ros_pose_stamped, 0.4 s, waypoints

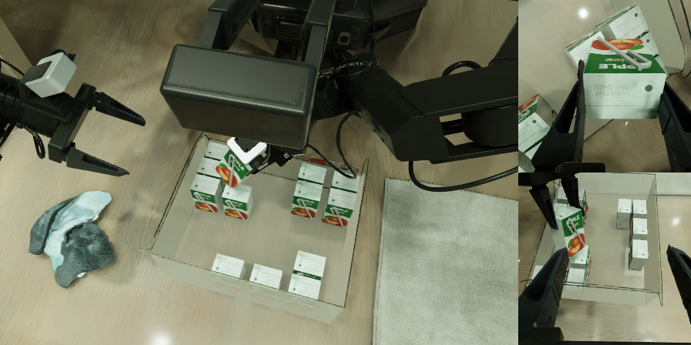R 287 -205 320, -2 91 -41, 100 3 0, 80. L 195 -59 199, 16 -49 -86, -53 -78 34, 50. Camera 556 42 768, -50 -11 -86, -21 98 0
right_pose: {position: {x: 0.2870, y: -0.2045, z: 0.3204}, orientation: {x: -0.587, y: -0.601, z: -0.378, w: 0.389}}
right_gripper: {position: 0.0798}
left_pose: {position: {x: 0.1946, y: -0.0594, z: 0.1995}, orientation: {x: 0.931, y: -0.247, z: 0.147, w: 0.223}}
left_gripper: {position: 0.0504}

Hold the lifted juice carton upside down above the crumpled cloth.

right_pose: {position: {x: 0.2862, y: -0.1832, z: 0.3090}, orientation: {x: -0.583, y: -0.603, z: -0.380, w: 0.389}}
right_gripper: {position: 0.0804}
left_pose: {position: {x: 0.2346, y: -0.0274, z: 0.2216}, orientation: {x: 0.781, y: -0.395, z: 0.287, w: 0.390}}
left_gripper: {position: 0.0355}
